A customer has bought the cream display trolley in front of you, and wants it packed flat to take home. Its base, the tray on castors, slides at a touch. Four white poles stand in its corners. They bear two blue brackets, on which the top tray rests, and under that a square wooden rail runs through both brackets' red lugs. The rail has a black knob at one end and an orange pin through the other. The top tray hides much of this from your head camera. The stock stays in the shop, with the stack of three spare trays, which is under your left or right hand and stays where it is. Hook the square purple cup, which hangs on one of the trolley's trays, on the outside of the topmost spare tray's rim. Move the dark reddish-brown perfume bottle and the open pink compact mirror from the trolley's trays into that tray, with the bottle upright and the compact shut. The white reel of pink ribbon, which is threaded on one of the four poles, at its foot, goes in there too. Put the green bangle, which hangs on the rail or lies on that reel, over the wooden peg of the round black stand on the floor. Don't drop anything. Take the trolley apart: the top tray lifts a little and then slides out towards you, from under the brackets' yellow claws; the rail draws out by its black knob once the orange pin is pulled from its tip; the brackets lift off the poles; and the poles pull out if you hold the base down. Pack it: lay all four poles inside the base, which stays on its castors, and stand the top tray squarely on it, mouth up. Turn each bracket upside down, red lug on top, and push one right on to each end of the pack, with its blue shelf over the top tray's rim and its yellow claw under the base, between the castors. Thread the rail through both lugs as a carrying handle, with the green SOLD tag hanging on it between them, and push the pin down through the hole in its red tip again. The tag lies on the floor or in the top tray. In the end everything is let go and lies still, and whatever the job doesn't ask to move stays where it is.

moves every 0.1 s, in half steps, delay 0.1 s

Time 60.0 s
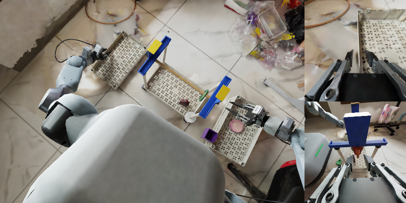C581 R584703278432553550559500581033e614615167 L419794388544567560580500441035e395686273

hold
R487510508
R472520519
R461526521
R461530520
R470524515
R475518509
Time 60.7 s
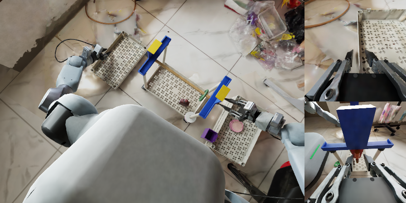C581 R578707283432553551560499580033e616615172 L420794388544567560580500440035e395686273

R485512506498500500467
R492508501498500502467
R498504500500500502478
R500504498500500500484
R500504498498502500484
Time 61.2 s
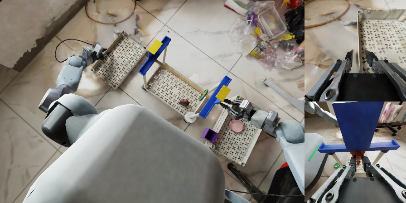C581 R575709284432552551559499581016e617615174 L420794388544567560580500440035e395686273

R500504498498502500484
R500484498 L495466493
R502464498 L490432485
R507452495 L490414483502504500507
R513450495 L500414482500510500507
